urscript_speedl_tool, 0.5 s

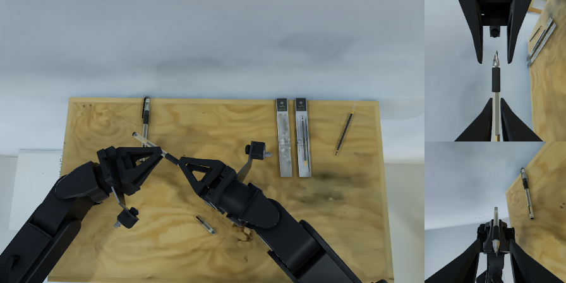R -50 691 118, -79 26 56, 21 97 -15, 36. L -109 710 145, 90 -13 42, 21 97 -15, 10. Camera 826, -1 97 23, 100 1 0

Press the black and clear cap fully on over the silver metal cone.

speedl(in_tool([0.001, -0.003, -0.045, 0.02, -0.01, 0.00]), a=5) # right
rq_move(152) # right
speedl(in_tool([0.001, 0.001, -0.001, -0.01, 0.01, 0.00]), a=5) # left
rq_move(255) # left
